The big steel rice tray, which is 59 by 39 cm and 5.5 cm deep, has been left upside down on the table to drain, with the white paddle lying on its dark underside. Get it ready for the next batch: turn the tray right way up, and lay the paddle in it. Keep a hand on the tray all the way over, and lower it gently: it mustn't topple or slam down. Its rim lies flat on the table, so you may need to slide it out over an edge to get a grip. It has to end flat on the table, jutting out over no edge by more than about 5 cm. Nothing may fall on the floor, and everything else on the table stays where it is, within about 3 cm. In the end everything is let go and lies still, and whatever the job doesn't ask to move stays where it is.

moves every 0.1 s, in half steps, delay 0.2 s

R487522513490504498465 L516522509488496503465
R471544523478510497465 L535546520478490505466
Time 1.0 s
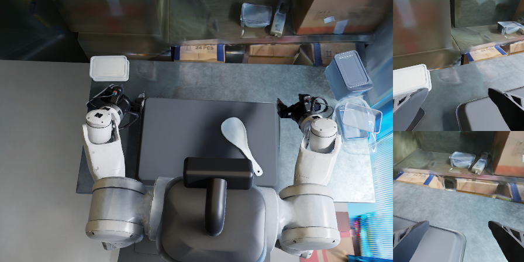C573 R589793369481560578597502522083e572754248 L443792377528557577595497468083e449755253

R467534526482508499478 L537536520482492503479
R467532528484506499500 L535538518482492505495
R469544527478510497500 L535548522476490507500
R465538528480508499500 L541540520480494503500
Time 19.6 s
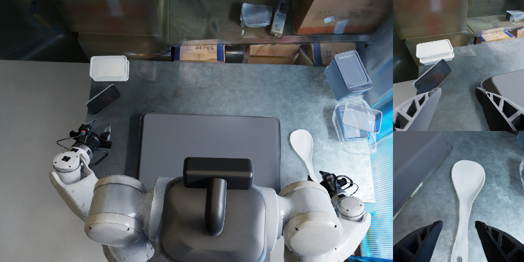C573 R616824300484573567591484539047e572740214 L417797346523558578596500472048e455752236

R461496442521476485535
R459504442521476485521
R457506442521476487500
R457506444521474487500
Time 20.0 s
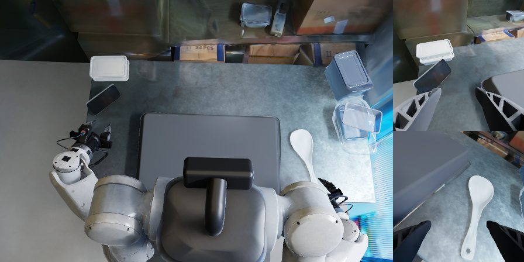C573 R608821289478562575579466551081e567735207 L417797346523558578596500472048e455752236

R457506446521474487500
R458508450521476487500
R458510454521478487500e611430467
R439514447521468485500e625432482
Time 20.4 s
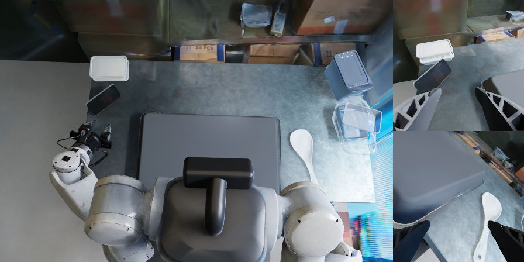C573 R601821281471551581565449556081e569732204 L417797346523558578596500472048e455752236

R425516439525464485500e602458503
R417516440529460485500e571484517
R413516442531458483500e555504527
R412516450533458482500e546518538
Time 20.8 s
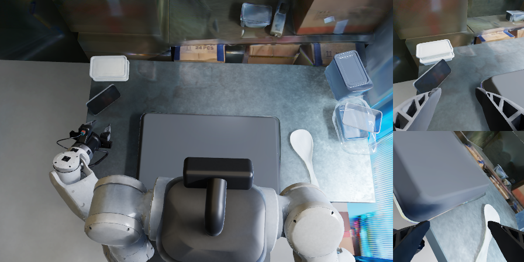C573 R593824276464545582550435557081e582727204 L417797346523558578596500472048e455752236

R412518462533458484500e538528546
R417520472531460485500e524536549
R431524483523468485500
R442522497521474487500
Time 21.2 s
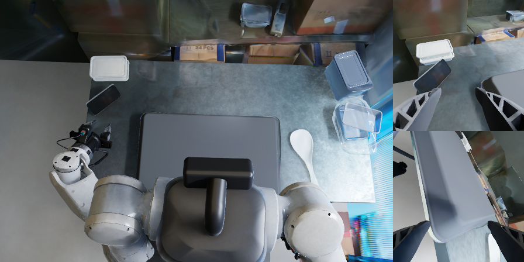C573 R578827269447532579526418551081e589730210 L417797346523558578596500472048e455752236

R450520502520478489500
R460516504514484491500
R468512503510488494500
R472508505510490494500
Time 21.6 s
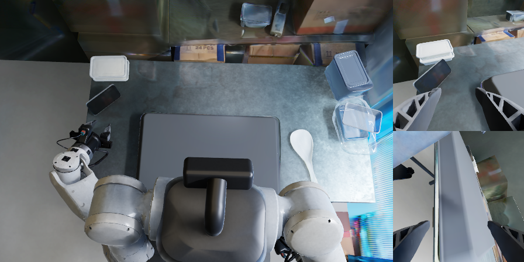C573 R568831268437527573511410543081e589736217 L417797346523558578596500472048e455752236

R476508507508492496500
R480506505506494498500
R484506503506496498500
R484504503506496498500
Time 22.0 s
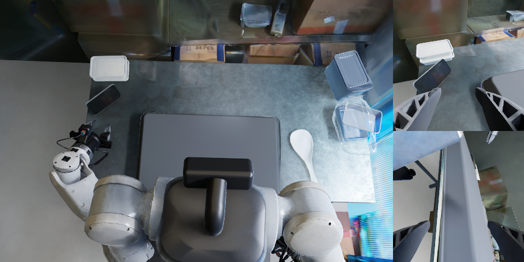C573 R563832269434525571505408538081e588739220 L417797346523558578596500472048e455752236

R484506503504496496500e504504510
R484504505504496496500
R486502501502494498500
R494500502
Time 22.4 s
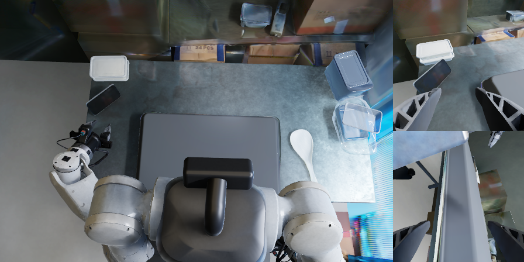C573 R560833270433525570502406535081e588740222 L417797346523558578596500472048e455752236

hold
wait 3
R481508519
R468512534
R462508538
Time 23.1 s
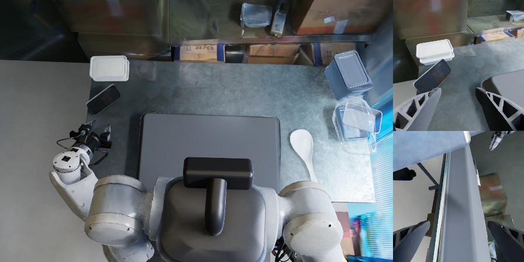C573 R559834271432526568500406535081e588740222 L417797346523558578596500472048e455752236

R479504521
R485504517
R485506519
R481504521
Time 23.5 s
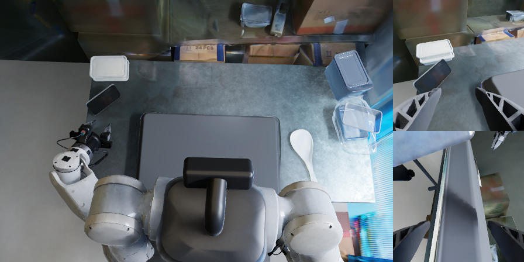C573 R554836276432525568500406535081e586742223 L417797346523558578596500472048e455752236

R485504517
R487502513
R488502511
R490502510
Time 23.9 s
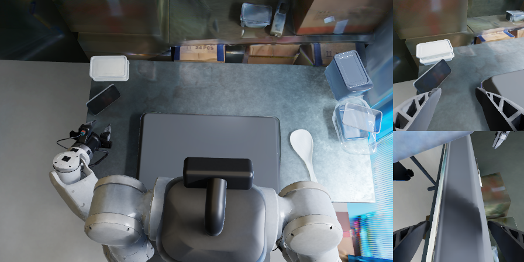C573 R550837279432525568500406535081e584743224 L417797346523558578596500472048e455752236

R491504512
R490502510
R494502504
hold
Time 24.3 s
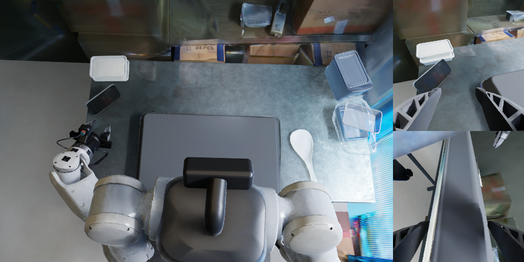C573 R549837281432525569500406534081e584744225 L417797346523558578596500472048e455752236

hold
hold
R500500500500500502460
R500500500500500502460
R500502500500500500460
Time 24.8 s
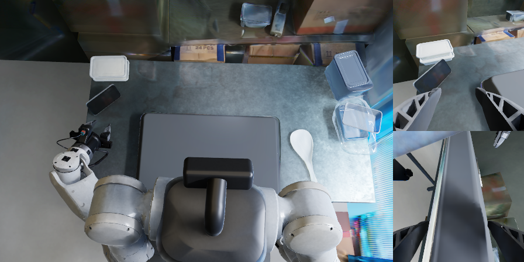C573 R548837282432524569501406534068e583744225 L417797346523558578596500472048e455752236

R500504498498500498460
R500504498498500498460
R500504498500500500460
R502484498492500500490
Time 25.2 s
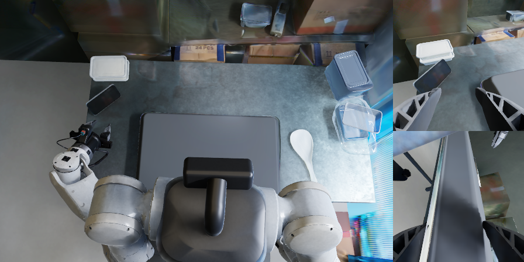C573 R548836282432524569501406534067e584743224 L417797346523558578596500472048e455752236

R502464498484500499490
R502434502480500501490
R502420506478500501490
R503402514472500501490
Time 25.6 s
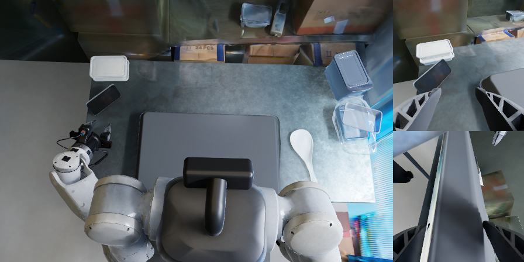C573 R548831283432530567502410543068e586736216 L417797346523558578596500472048e455752236

R503392522470500501490
R503386532470498501490
R502386538470498501490e547420476
R502390548470500501490e562430499
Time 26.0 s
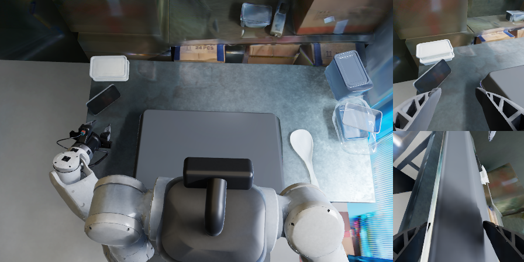C573 R549812287432544558502422563068e592720204 L417797346523558578596500472048e455752236

R497392554468498501490
R497396562470498501490
R499400566470498501490
R497406574470498501490
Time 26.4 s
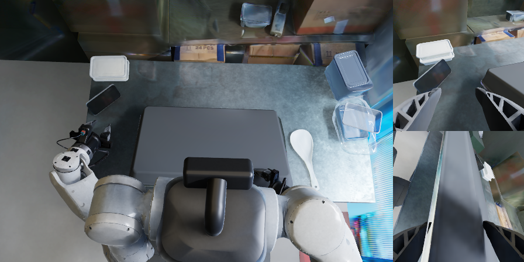C573 R550792298431557545503441580068e603710206 L417797346523558578596500472048e455752236

R498412580470498501490
R498418586472498501490
R500422590472498501490
R500428596470498499490
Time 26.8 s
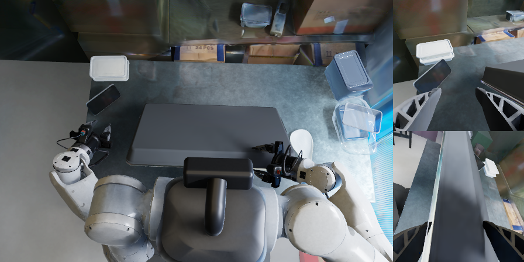C573 R550775312430565530505463593068e618706224 L417797346523558578596500472048e455752236

R503434600470498499490
R502450584478496499490e530468633
R506474550490498498490e503508560
R498474550488500501490
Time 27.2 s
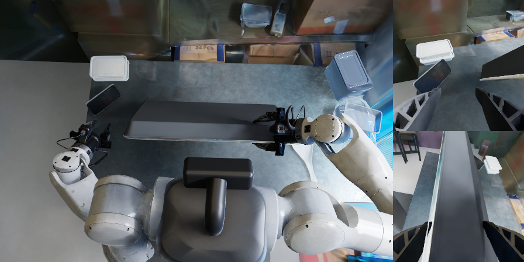C573 R551764330430570514504484599067e628704250 L417797346523558578596500472048e455752236

R497468562482500501490
R496476546488500503490
R498480548488500503490
R499480558482500501490
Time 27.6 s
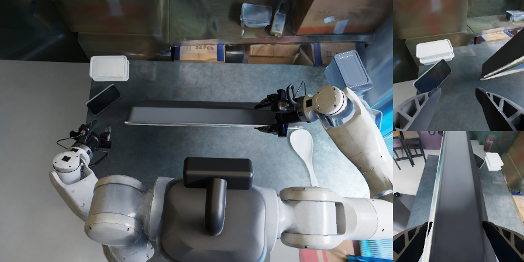C573 R551759339430571507504494600066e625712264 L417797346523558578596500472048e455752236

R497478564480500501490
R499482558482500501490
R498488552484500501490e481486569
R498490542488500501490e489476557
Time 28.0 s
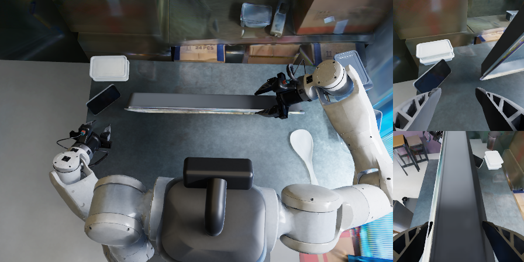C573 R551756351429571497503507600066e619717277 L417797346523558578596500472048e455752236

R499494532490500500490
R499494526492500500490
R499496520494500500490
R499496516496500500490e499474522
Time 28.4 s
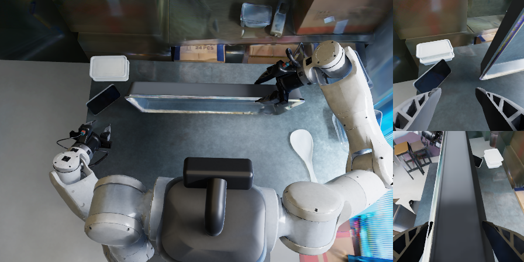C573 R551755358429570492504515599066e616715287 L417797346523558578596500472048e455752236

R499498516496500500490e503468522
R501498514496498500490
R501498514496500500490
R501498514496500500490
